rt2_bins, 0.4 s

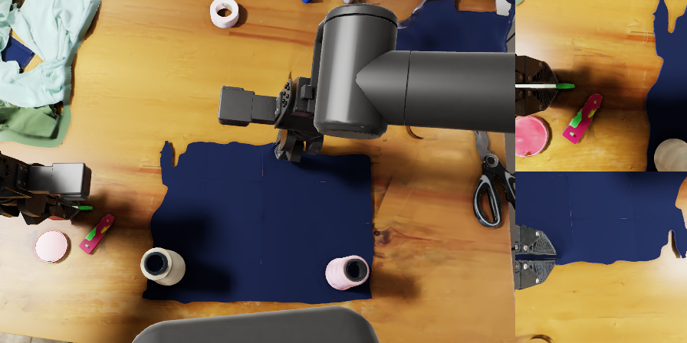R 406 -57 49, 6 14 -99, 99 -9 5, 9. L 300 307 15, -1 -18 -98, -100 1 1, 6. Camera 149 0 845, 25 -2 -97, 0 -100 2

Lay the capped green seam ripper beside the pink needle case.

0 130 128 117 129 133 129 255 128 128 128 129 128 130 204
